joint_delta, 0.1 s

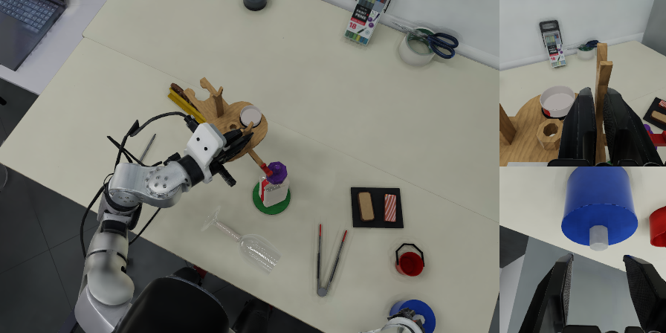R joints -60 -119 83 -31 -37 2 44, 215 -360 104, 40 -42 -82, 72 70 -1, 39. L joints -58 37 5 -29 -91 71 47, 354 72 289, 89 -42 -17, -43 -90 0, 6. Camera 106 -58 940, 29 14 -95, 45 -89 0

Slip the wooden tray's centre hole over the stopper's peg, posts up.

R500500500500500500500501 L459435430490454479625494
